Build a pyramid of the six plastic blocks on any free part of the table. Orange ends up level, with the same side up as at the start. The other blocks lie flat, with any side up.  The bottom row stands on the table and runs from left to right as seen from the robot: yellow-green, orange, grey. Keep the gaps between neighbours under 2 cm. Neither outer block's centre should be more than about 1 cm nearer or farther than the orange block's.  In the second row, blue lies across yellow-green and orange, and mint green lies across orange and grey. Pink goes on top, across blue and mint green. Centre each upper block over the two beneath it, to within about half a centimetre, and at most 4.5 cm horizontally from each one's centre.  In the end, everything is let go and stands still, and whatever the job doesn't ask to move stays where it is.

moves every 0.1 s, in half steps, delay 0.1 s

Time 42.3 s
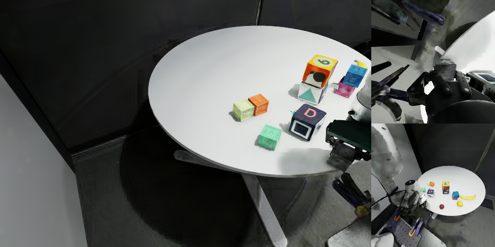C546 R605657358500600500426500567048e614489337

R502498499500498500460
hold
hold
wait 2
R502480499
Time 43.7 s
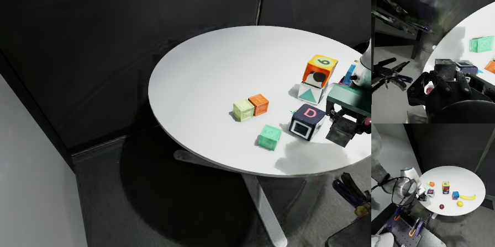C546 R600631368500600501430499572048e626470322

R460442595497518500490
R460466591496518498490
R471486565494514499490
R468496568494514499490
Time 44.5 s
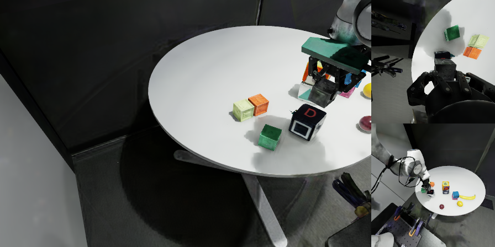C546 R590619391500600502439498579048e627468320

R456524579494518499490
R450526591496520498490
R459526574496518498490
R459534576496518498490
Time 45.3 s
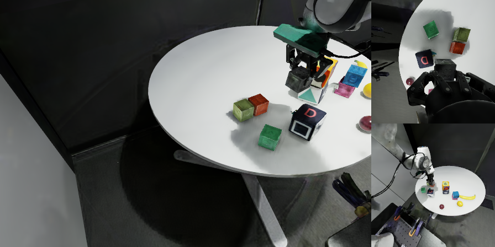C546 R580621410499600501448498585048e622479331

R466564576496516495490
R463572581496518495490
R469562567496516495490
R475576560498516497490
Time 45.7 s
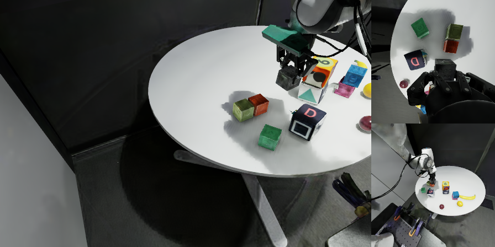C546 R575627419499600501452499588048e619487337

R478590555498516497490
R480602554498516497490
R482610543498514497490
R485606531498512497490
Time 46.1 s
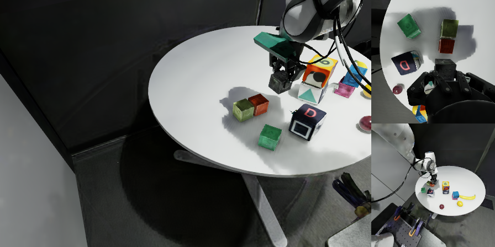C546 R573637424499600500455499589048e616496343

R486596522498510497490
R490580520500508497490
R491568521502508496490
R492550520503508498490
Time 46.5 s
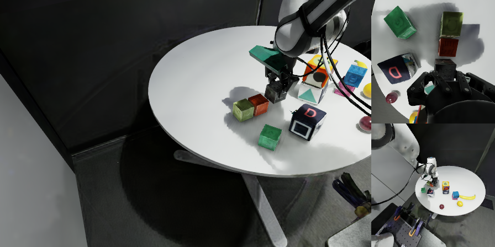C546 R572648424499600498456501590048e613505346

R493544517503508498490
R495540516503508498490
R496540515503508498490
R496542515503508498490
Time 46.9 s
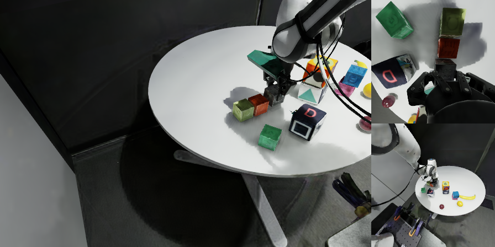C546 R571651425499600499456501590048e613508347

R495544514502508499490
R497544512502506499490
R497540512502506499490
R497534512503506498490
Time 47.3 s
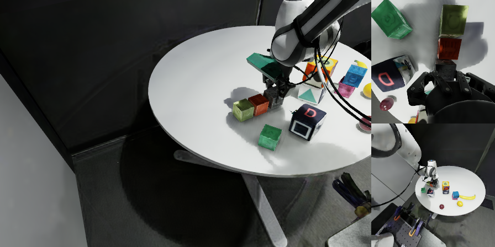C546 R571654425499600499457501590048e612510348

R497528512503506498490
R497524512503506498490
R498522514503506498490
R499522513503506498490
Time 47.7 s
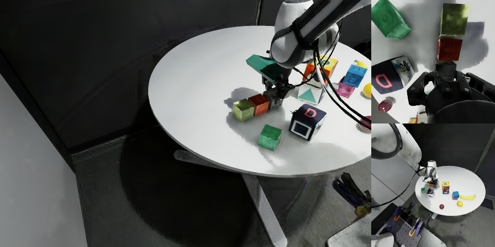C546 R571654425499600499457501590048e612511348

R500522510502506499490
R499518506
R498510504
R500502503
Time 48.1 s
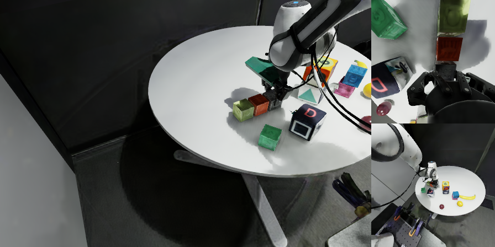C546 R571657426500600500459500591048e611513348

R500502503
R500502503
R500502503
R500502503
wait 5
R500502503500500500534
R500502503500500500534
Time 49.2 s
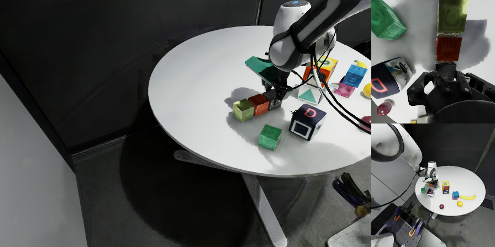C546 R571657426500600500459500591048e611514348

R500502503500500500534
R502502499500500500527
R502498496499500498518
R501494494499500498510
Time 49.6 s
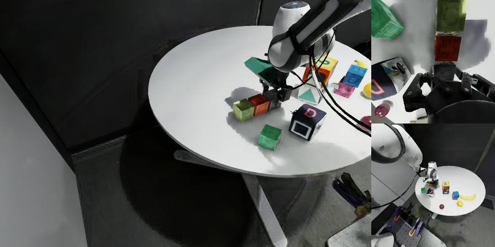C546 R570658427500600500459500591081e611515348

R501492494
R501492494
R504492495
R504492495
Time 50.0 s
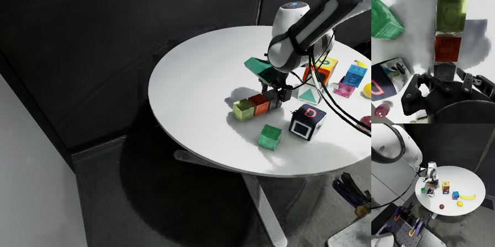C546 R570658427500600500459500591082e610515348

R504492495
R504492495
R504494495
R503494493
R503476493
R503460493
R504422495
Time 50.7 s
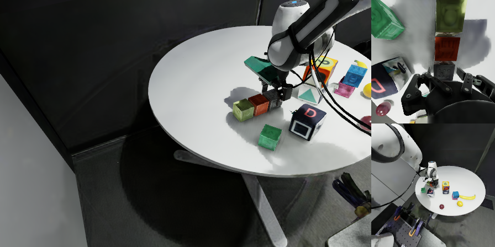C546 R570656427500600500459500591082e611512348

R505390494500498500500
R517366493500494500500
R530352491498490501500
R557356491498484501500
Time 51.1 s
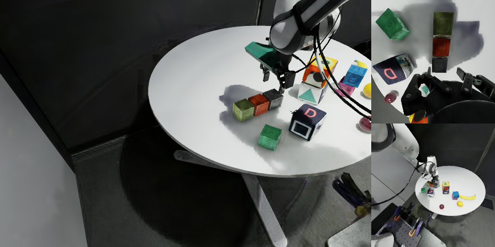C546 R570639429501600501459500591082e613502344

R579366493497480502500
R604386494497478502500
R616402497497476502500
R612426498498476504500
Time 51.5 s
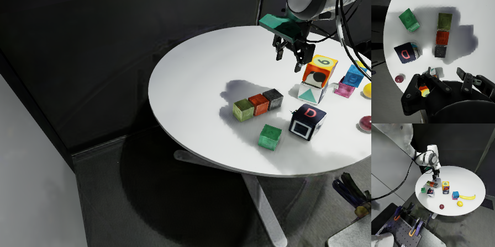C546 R584619430502600501452500588082e620488339

R601446496498476504500
R589458497498476504500
R554476496498482504500
R553482499499482506500
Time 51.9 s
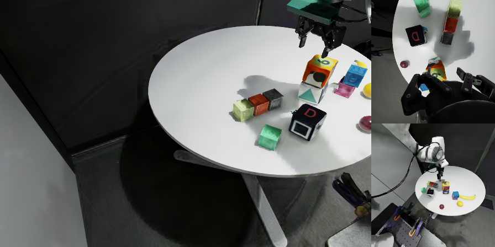C546 R600611431503600500446501584082e627482336

R558486502499480506500
R574484506499480506500
R558488505499484506500
R562492507499484506500
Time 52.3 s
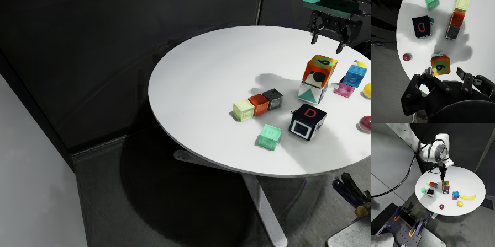C546 R610609432503600500441502580082e631480335

R565496508499482506500
R576498509499480506500
R557500508499482506500
R561506510501484504500
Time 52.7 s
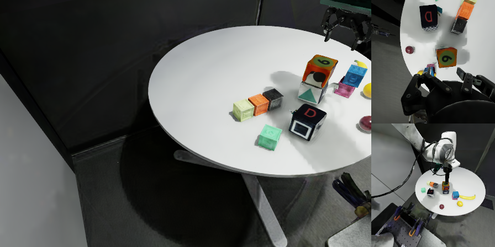C546 R621609433502600500436502577082e635479335

R564514510501482504500
R573520512501480504500
R555518512501484504500
R557532518502486506500
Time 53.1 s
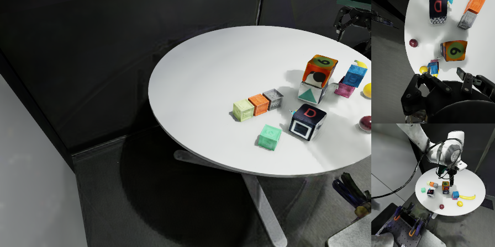C546 R632610433503600499432503573082e639479336

R557548521504484505500
R562562524504482505500
R546556526504486505500
R537564527504488505500
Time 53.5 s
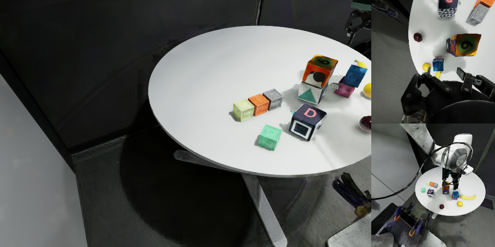C546 R641615433502600497429503570082e643481337

R525564531505488504500
R519564533506488505500
R517562534506488505500
R517556534505490504500
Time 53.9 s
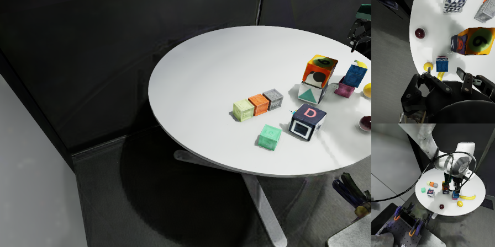C546 R644622433502600497427503568082e645484340

R512544533507490503500
R507538534507492503500
R503534532507492503500
R505534531507492503500
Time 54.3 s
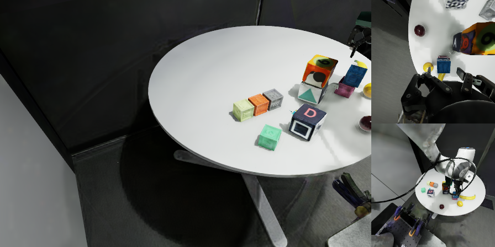C546 R645626433502600497426503567082e645487342

R504536529507492503500
R506538528507492503500
R506538528507492503500
R506530528507492503500
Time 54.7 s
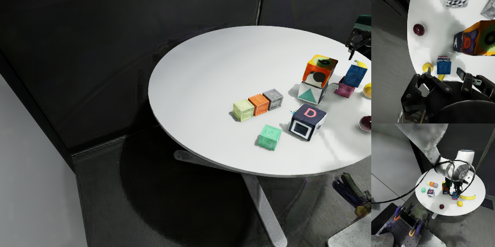C546 R645629433501600497426503567082e645488343

R507524530507492503500
R507520530505492504500
R506516528505494504500
R506516528505494504500
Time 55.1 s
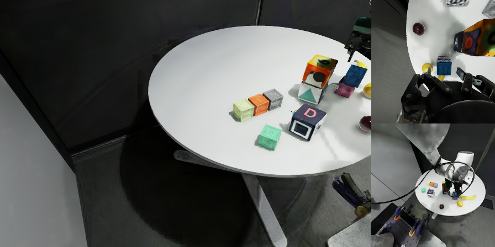C546 R646630434501600498426503567082e646490344

R503518525505494504500
R501516522504494502500
R499514516
R497508510
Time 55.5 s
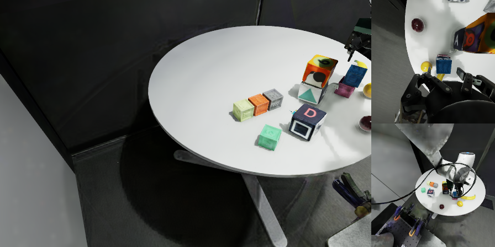C546 R646632436501600499424501565082e646491345

R496502505
R498496501
R499494498
R500494497
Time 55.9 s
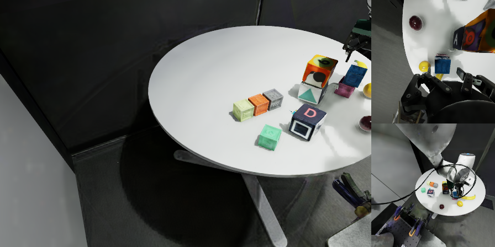C546 R646632437500600500424500564082e647493346

R501496494
R501496494
R501496494
R501496494
R501496494
R501496494
R502514496
R502530496500498500500
R503538498
R503546500
